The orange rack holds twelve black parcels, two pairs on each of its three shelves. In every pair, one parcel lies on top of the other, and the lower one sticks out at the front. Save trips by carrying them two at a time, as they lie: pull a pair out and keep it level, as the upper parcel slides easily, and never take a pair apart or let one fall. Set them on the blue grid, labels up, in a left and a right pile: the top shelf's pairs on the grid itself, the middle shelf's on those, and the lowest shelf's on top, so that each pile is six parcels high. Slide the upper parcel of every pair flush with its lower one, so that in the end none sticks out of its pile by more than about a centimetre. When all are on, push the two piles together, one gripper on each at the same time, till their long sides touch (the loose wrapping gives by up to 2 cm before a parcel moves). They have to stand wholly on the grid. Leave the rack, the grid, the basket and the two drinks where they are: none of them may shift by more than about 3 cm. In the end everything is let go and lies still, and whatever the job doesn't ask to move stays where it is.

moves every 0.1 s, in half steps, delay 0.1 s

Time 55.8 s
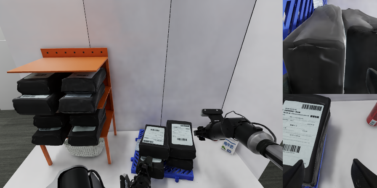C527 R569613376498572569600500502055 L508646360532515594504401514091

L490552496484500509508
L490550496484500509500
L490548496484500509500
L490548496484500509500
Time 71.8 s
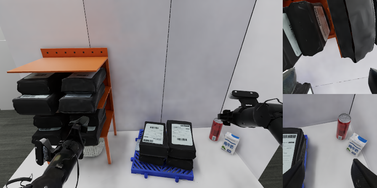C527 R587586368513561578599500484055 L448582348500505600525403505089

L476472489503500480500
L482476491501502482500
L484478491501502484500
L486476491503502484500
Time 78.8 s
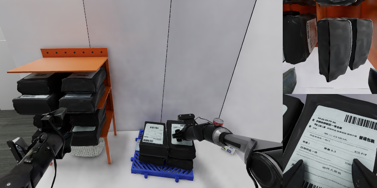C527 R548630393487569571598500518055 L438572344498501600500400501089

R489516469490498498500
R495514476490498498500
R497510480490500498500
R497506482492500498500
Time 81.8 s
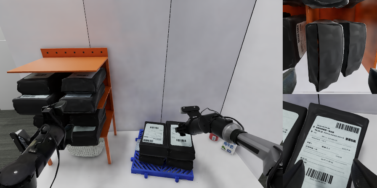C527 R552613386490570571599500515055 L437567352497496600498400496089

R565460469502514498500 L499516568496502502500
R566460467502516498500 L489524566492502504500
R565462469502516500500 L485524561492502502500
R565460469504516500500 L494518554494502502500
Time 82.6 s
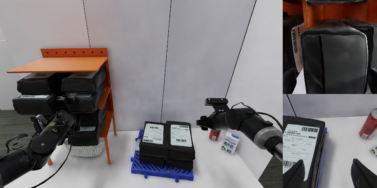C527 R572597376502565576600500498055 L436571370499501600500400501089

R561458469506516498500 L499510524
R559456471506516498500 L499508518
R553458474506514498500 L499508514
R547464478506514500500 L500508510
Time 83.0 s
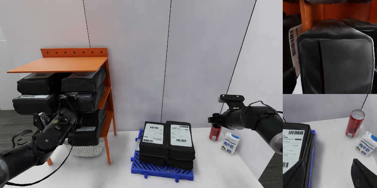C527 R580591371508563577599499490055 L435571372499501600500400501089

R539470482504512500500 L500510508
R529482489504508500500 L500510508
R518490495 L500510508498498500490
R510496498 L500506506498498500490
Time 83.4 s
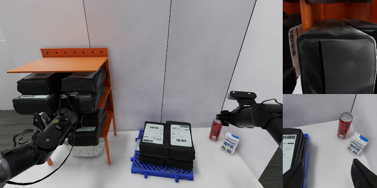C527 R586586368512561578599500484055 L436572373500501600500400501085

R508498500 L500502504498498500495
R506500500 L498500502
R506500500
R506500500
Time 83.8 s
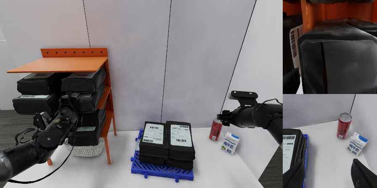C527 R586586368512561578599500484055 L435572373499502600500400502080

R504500502 L498502500500500500460
L498500500500500500460
L500500500500500498460
L500504498500500500460
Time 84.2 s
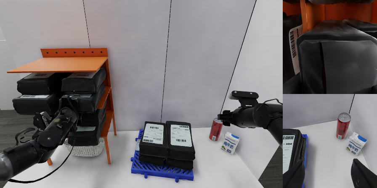C527 R587586368513561578599500484055 L435572374499502600500400502057

L500502498500500500460
L500502498500500500460
L500494496
L500486496
L498480496
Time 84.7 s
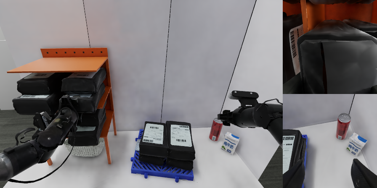C527 R587586368513561578599500484055 L435572374499502600500400502057

L498476494
L500472494
L502468492504502500490
L502466492
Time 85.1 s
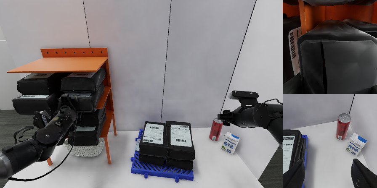C527 R587586368513561578599500484055 L435571374498504600500400504057

L502466490506502500490
L502466492506502500490
L502468492508502500490
L502468492508502500490
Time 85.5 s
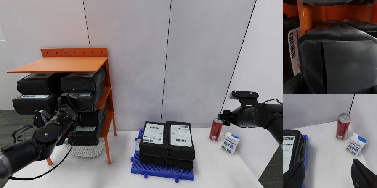C527 R587586368513561578599500484055 L435571374498505600500400505057

L502470492508502500490
L502468492508502500490
L502470492508502500490
L500474494506500500490
L500480496
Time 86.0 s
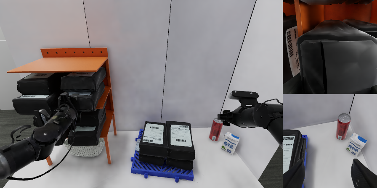C527 R587586368513561578599500484055 L435569373499503600500400503057

L498488498
L498496498
hold
hold
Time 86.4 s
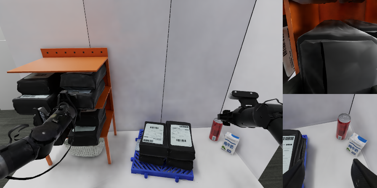C527 R587586368513561578599500484055 L436567373499502600500400502057

L496500500
hold
hold
hold
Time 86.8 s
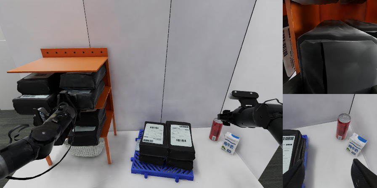C527 R587586368513561578599500484055 L436567373499502600500400502057

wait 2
L501500482
L500500464
L519504471500502500490
L537510486
L564514497496504502490
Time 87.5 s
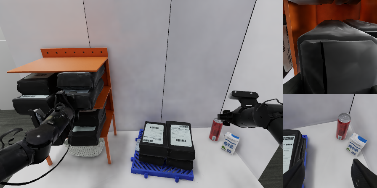C527 R587586368513561578599500484055 L437565368499499600499400499057

L580516502496506502490
L568516507496506504490
L570514507496504504490
L578512508496504504490
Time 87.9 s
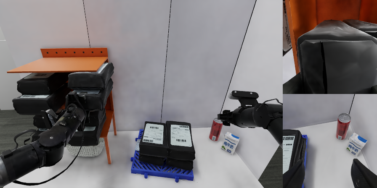C527 R587586368513561578599500484055 L449565367502500600499400500057

L576512507496502504490
L580514506496504504490
L586516506496504504490
L578514506
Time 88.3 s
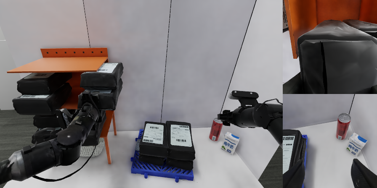C527 R587586368513561578599500484055 L461565368503500600498400500057

L582516504
L588518504
L580518504
L584526504500504506490
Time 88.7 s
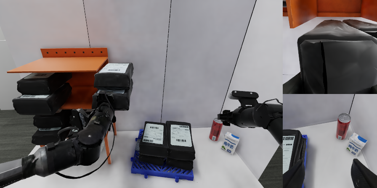C527 R587586368513561578599500484055 L474565368503501600498400501057

L588530502500504506490
L582530502
L584538500
L584544500
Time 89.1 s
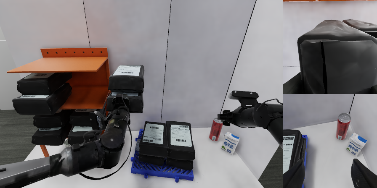C527 R587586368513561578599500484055 L486568368504501600500400501057

L588550500498504502490
L566540501
L564544501500506504490
L568550501
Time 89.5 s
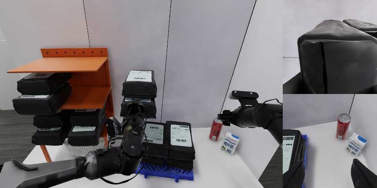C527 R587586368513561578599500484055 L496574367505502600500400502057

L576556499
L584560498502506504490
L584560496502508504490
L580558498502508504490
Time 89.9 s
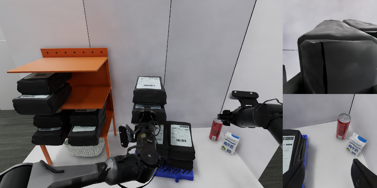C527 R587586368513561578599500484055 L508583367505503600500400503057

L578558496504508504490
L578558496504508502490
L578560496504508502490
L578562496504508504490
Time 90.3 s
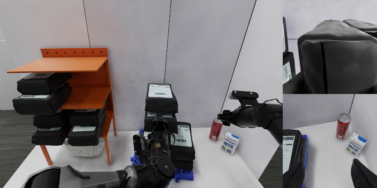C527 R587586368513561578599500484055 L519593367508504600500400504057

L578564496504508504490
L576564495504508504490
L558548497504508502490
L558548495506508504490
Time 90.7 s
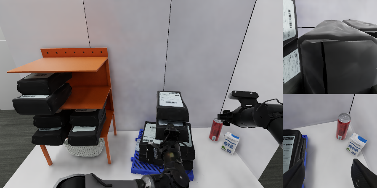C527 R587586368513561578599500484055 L529602366510504599501400504057

L558546497506508502490
L558546495506510504490
L552544494504510504490
L540534496504508504490
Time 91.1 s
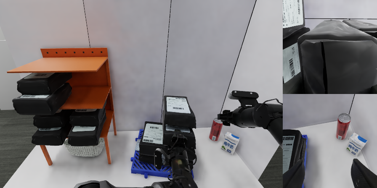C527 R587586368513561578599500484055 L536609366512503599501400503057

L536526496504508502490
L534524496504508502490
L532524495502508502490
L530522495502508502490
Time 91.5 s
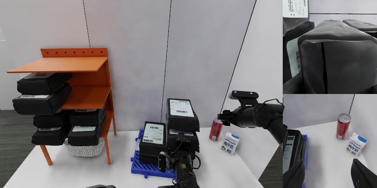C527 R587586368513561578599500484055 L540612366513503599500400503057

L528522495502510502490
L528522495502510502490
L528522495502508502490
L528520495502508502490
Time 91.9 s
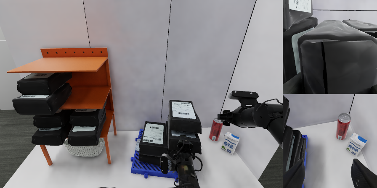C527 R587586368513561578599500484055 L543615366514503599499400503057

L522516495504508504490
L518512495502508504490
L514510497502506504490
L514508497504506504490
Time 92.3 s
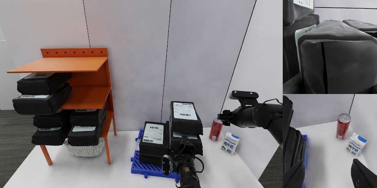C527 R587586368513561578599500484055 L544616366515503599499400503057

L514508497504506504490
L512510497502506504490
L512508497502506504490
L508506496
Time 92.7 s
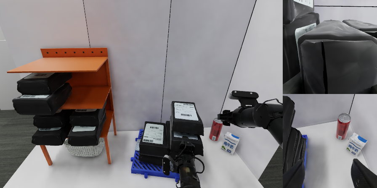C527 R587586368513561578599500484055 L545616366516502599500400503057

L504504498
L500504498
L500504500
hold
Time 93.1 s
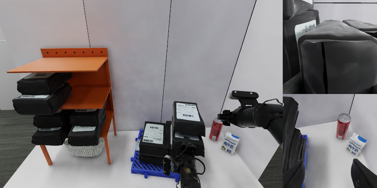C527 R587586368513561578599500484055 L546617365518502598501400502057

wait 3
L496508500
L494514502
L490520502500496500490
L490520504
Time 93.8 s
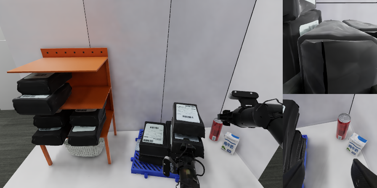C527 R587586368513561578599500484055 L546619365518503598501400503057

L490520504
L490520504
L490520504502496502528
L490520504502496504528
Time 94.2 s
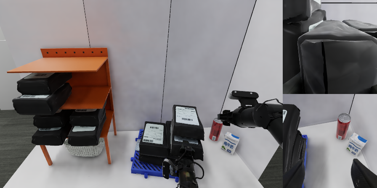C527 R587586368513561578599500484055 L545622365518503598501400503059

L492520504502496504538
L492526504498498504520
L494528504496498504508
L494532504494498504500
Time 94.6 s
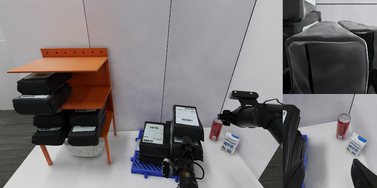C527 R587586368513561578599500484055 L545620365518499598500400499099

L494530504494498504500
L494530504494498504500
L492528494494498504500
L493524486
L493516468492498502500
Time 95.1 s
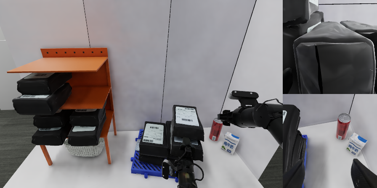C527 R587586368513561578599500484055 L545622365518500598502400500099

L496506456490500500500
L498496454490500498500
L498488460490500496500
L495488468492500498500
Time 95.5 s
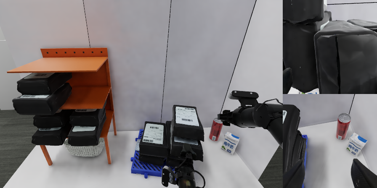C527 R587586368513561578599500484055 L544625359518505598504400504099

L493490474492500498500
L493492476494498500500
L495492478494498498500
L495492478494498498500
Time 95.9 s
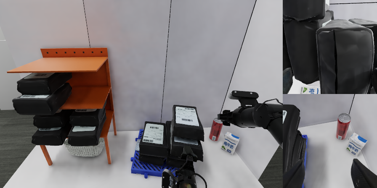C527 R587586368513561578599500484055 L544625355518508598504400508099

L497492478494500500500
L497492484
L496492490
L496492494
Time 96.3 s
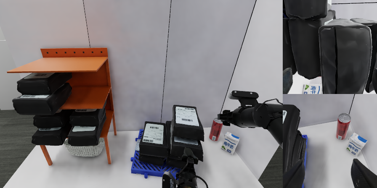C527 R587586368513561578599500484055 L544625352518510598504401510099

L496490496
L496490496
L498490496
L498492496
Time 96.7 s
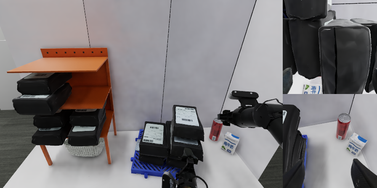C527 R587586368513561578599500484055 L543624352518511598504401510099

L500496498
hold
hold
hold
L500498500506504544460
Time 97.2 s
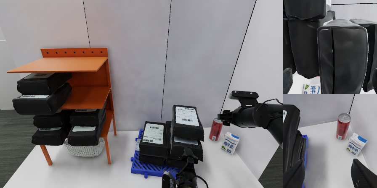C527 R587586368513561578599500484055 L543624351518511598504401510099

L500498500514508587460
L500498500521512621473
L502496500522514631492
L502496500524514633500
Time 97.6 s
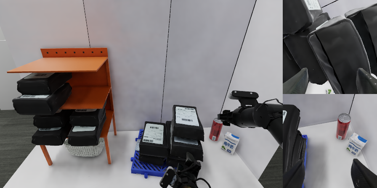C527 R587586368513561578599500484055 L543625351517512598549413502059

L502496500524514635500
R481500519500494500500 L502496500524514633500
R460500536500488500500 L504496500524516633500
R444500553502482500500 L506494510520510589500
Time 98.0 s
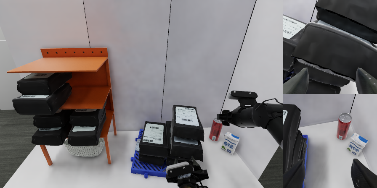C527 R585586370511561578599500485055 L543625351517513598595472487058

R439496559504482498500 L507492520516506545500
R439494561504482496500 L509490530514502511500
R437492561504482496500 L510496539512502501500
R437492561504482496500 L508502540510500500500
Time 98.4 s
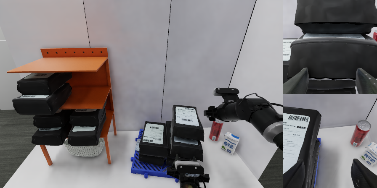C527 R575587379503561579600500496055 L543623353517510598598501483058

R437492561504482496500 L508504540508502500500
R437496561504482496500 L510506539506502500500
R437498561502484498500 L512508539506504500500
R441500555502486500500 L512508537
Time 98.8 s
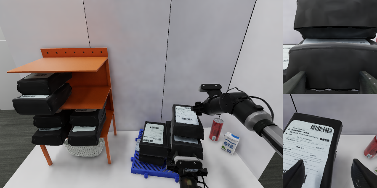C527 R564588390495560579600500506055 L544622358517506598599501483058

R458498540502490500500 L509508530
R467506529500492500500 L507508528
R473510525500494500500 L507508526
R475512521 L507508526
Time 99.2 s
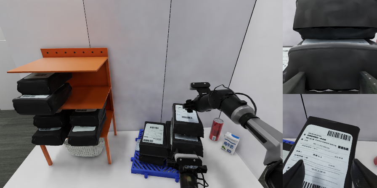C527 R556590397491561579599500512055 L545623362517505598598502483058

R477510519502494500500 L507508524502502500500
R481506517 L505508522
R483502515 L505510520
R485500513502496500500 L505510518
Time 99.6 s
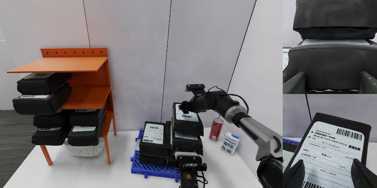C527 R553593400489562578599500514055 L545623364517504598598501483058

R485500511 L503510518
R487500511 L503510520
R488498509 L503510518
R492496506 L503510516
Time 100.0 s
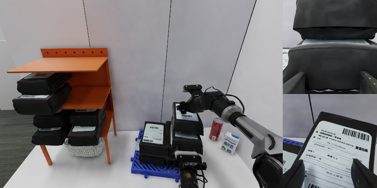C527 R552595401488562578599500515055 L546623365517504598598501483058

R496492504 L503510514
R498490502 L503510512
R498492502 L503510512
R498492502 L503510512
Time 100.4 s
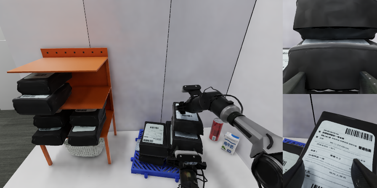C527 R551595402488562578599500516055 L546623365517504598598501483058

R500492502 L502508510
R500494500 L502508506
L500504502
hold
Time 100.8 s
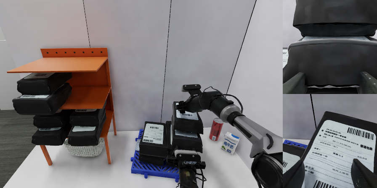C527 R551594402488561578599500516055 L546624367518504598598502482058

hold
hold
R500528500498498500500
R500556500498496500500
R500562498
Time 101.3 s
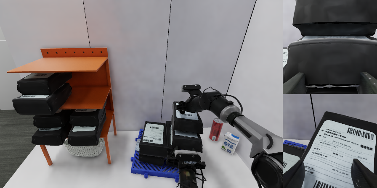C527 R550597402487561578599499516055 L546624367518504598598502482058

R500552498
R502530500
R504528494
R506526492494500500500
